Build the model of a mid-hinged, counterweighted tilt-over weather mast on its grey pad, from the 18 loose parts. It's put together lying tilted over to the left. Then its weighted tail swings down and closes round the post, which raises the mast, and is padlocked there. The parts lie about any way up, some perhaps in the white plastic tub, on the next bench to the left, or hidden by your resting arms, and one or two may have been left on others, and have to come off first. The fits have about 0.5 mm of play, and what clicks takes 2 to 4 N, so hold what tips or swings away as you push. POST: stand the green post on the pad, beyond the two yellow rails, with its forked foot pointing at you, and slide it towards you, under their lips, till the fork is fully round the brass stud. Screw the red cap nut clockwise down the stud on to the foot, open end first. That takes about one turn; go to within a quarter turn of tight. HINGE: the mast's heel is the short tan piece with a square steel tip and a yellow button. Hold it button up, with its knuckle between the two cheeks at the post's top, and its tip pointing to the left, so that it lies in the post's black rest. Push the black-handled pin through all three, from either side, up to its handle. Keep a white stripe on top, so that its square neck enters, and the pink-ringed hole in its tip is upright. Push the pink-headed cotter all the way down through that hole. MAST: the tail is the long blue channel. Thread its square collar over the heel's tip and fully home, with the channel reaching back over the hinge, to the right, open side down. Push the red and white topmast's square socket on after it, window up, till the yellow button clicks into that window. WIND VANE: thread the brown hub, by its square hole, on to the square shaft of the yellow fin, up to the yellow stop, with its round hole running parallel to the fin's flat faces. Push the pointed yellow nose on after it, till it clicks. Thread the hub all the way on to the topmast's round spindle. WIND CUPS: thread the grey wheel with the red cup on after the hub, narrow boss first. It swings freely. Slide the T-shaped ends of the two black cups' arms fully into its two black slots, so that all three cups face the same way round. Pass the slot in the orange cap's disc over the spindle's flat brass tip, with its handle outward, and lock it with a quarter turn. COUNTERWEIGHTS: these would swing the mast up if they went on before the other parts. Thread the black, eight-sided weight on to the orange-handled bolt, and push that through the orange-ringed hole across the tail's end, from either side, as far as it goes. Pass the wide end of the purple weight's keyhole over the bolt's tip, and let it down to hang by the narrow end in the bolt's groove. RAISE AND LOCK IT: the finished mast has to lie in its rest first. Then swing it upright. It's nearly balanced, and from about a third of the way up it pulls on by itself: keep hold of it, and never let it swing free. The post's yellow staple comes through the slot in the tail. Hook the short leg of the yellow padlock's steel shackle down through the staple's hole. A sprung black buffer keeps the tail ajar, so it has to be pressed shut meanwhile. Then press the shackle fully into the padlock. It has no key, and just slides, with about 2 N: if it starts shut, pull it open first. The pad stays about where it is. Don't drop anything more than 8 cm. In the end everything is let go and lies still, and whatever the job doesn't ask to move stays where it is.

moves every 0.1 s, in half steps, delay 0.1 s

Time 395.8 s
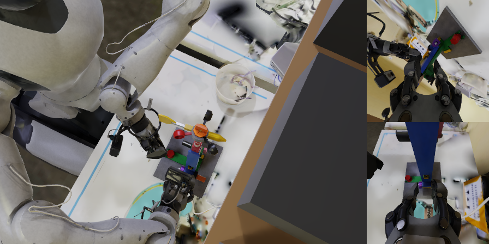C573 R503765286534553578591502459031e423679246 L484758303545572448500559581027e504675384

R466512450477512521500e489444492
R463510440471512523500
R464510442474512524500
R465508444474512524500
R462510443473512522500
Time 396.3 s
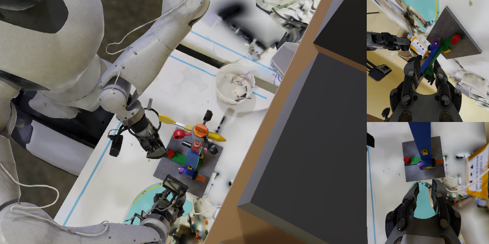C573 R495769273529574561585509448030e419668245 L484758303545572448500559581027e504675384

R464510442473512522500
R462512443474512524500
R466510446473510522500
R466510446473510522500
R466512446472512525500
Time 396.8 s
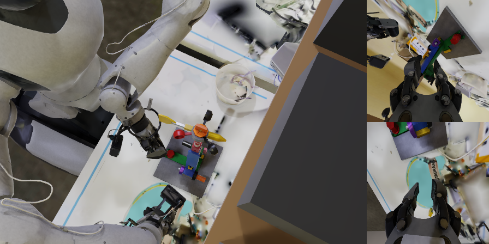C573 R485773258516591537575513436030e419659246 L484758303545572448500559581027e504675384

R463512445472512525500
R464512447473510522500
R465514444471510523500
R465514444472510525500
R467512443472512525500
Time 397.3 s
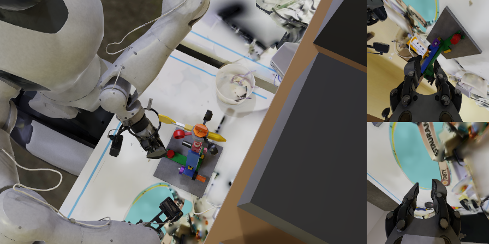C573 R475776243498599512564511424030e425656250 L484758303545572448500559581027e504675384

R462514443472512525500
R467514447475510522500
R479510468485506514500
R483508475488504511500
R483508471486506512500
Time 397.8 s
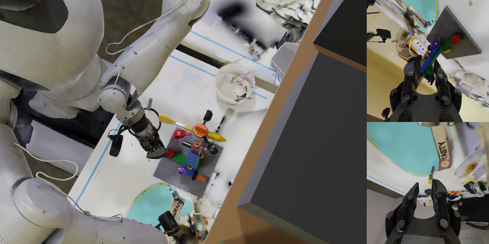C573 R467779231480598494555506417030e431658254 L484758303545572448500559581027e504675384

R484508472487506513500
R487506479489504510500
R493504486494502505500
R494502488494502505500
R494502488494502505500
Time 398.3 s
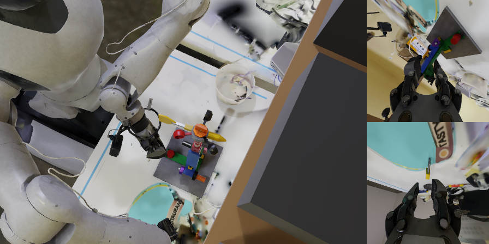C573 R463781225471595486551503414030e435661256 L484758303545572448500559581027e504675384

R493504490494502505500
R492504488494502505500
R494502488496502504500
R495502489496502504500
R497500495
